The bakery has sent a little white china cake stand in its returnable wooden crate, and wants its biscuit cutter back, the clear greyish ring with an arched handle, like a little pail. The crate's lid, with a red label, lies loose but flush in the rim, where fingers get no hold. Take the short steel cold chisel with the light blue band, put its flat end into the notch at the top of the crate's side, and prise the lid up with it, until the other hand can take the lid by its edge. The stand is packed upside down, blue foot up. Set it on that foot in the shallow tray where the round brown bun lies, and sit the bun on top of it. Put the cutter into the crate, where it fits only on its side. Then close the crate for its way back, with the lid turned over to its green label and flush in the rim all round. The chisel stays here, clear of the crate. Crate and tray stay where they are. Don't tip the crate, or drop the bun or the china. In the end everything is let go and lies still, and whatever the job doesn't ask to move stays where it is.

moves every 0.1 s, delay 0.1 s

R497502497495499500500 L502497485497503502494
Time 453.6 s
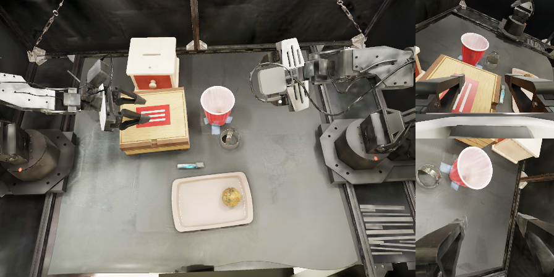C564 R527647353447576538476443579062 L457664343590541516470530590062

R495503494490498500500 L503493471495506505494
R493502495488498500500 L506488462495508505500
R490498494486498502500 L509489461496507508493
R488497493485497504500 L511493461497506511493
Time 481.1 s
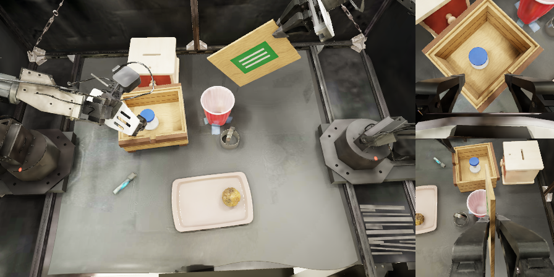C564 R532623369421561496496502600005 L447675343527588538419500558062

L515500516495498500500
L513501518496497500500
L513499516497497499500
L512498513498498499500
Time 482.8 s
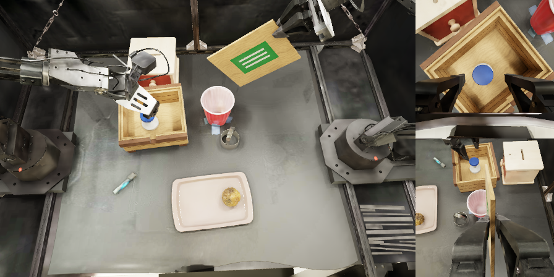C564 R532623369421561496496502600005 L451679354520593531415501552062

L502498501
L501498500
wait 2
L501511501
L501523501
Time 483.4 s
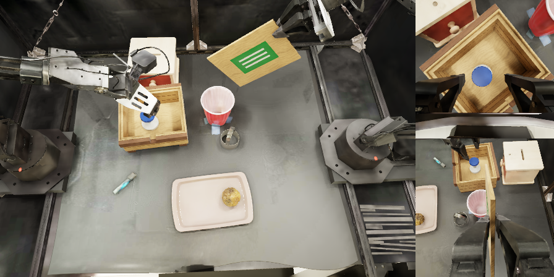C564 R532623369421561496496502600005 L452678354521593531415502553062

L499533501
L495537500
L494534500
L494530499
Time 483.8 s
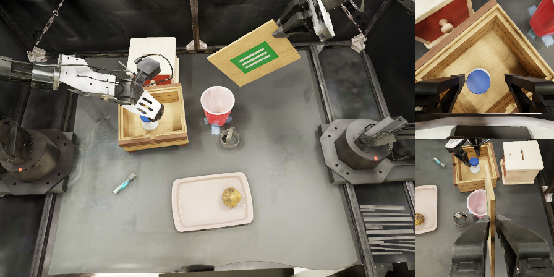C564 R532623369421561496496502600005 L454686355523592532415503553062

L493521499
L492515498499500503500
L490515497498500504466
L490515497498499504466
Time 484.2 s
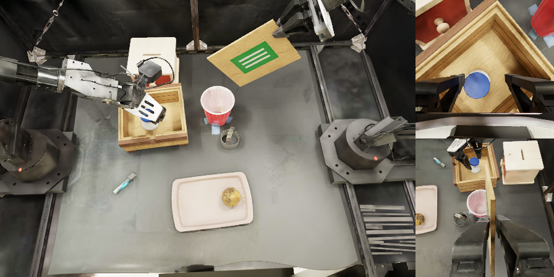C564 R532623369421561496496502600005 L455689356525591533416504554056

L491514496498499504479
L490514493498500504495
L490513493498500504500
L491512493498500504500
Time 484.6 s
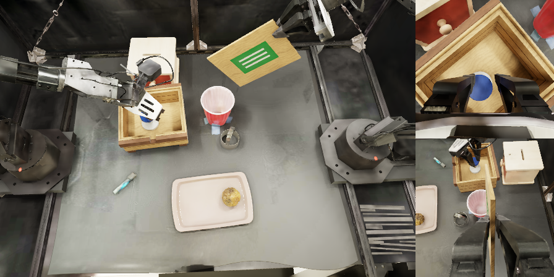C564 R532623369421561496496502600005 L454689357524591533415503553029

L491512493498500504500
L491493493498500504500
L491473493498500504500
L494456494
L499446496
L500452487
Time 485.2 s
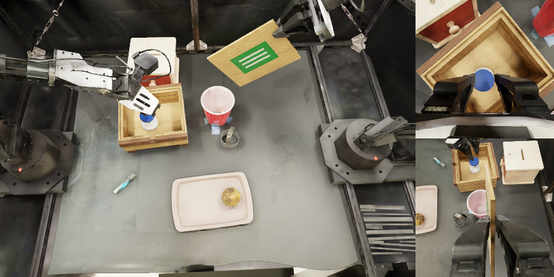C564 R532623369421561496496502600005 L452680356520593531415501553029

L501460478
L503476465
L503488459
L503496457
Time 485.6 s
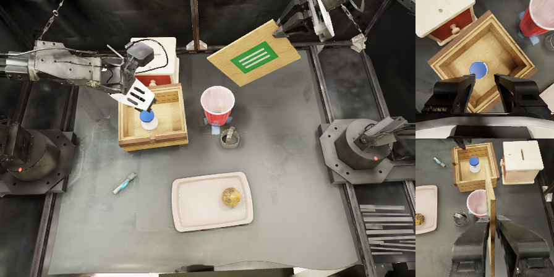C564 R532623369421561496496502600005 L453667348520593531415501552029

L502498457
L502499457
L502500457
L501502472
